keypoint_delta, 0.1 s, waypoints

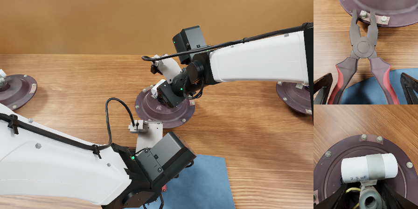R 19 443 438, -42 80 43, 69 -3 72, 39. L -24 491 273, 0 70 71, 100 2 -3, 92. Camera 531, -1 74 67, 100 1 0

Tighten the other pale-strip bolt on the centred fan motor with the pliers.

R501500500503500505493500495 L497503499503503499494500500
